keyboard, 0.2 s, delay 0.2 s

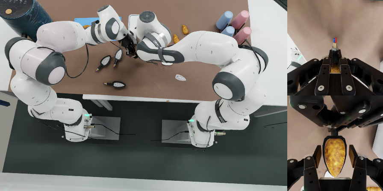R -4 1039 531, -7 100 0, -3 0 100, 54. L -45 1073 530, 45 83 -35, 7 36 93, 15. Camera 1145, 0 97 24, 100 0 0

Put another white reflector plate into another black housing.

R> d36 r18 w1 L> i2 q1 l2 x15
